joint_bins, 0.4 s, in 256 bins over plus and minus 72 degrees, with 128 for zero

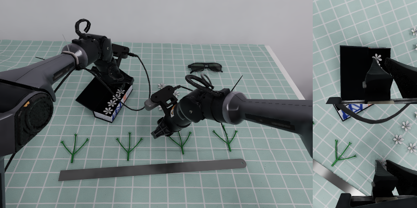R joints 40 110 -70 1 28 -1, 345 -12 34, 33 27 -90, 63 -77 0, 22. L joints -20 126 -106 -2 52 5, 505 149 52, 32 -12 -94, -35 -94 0, 27. Camera 26 34 542, 63 -3 -78, -1 -100 4

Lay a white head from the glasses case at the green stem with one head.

128 132 128 128 124 128 38 128 131 134 128 118 129 70
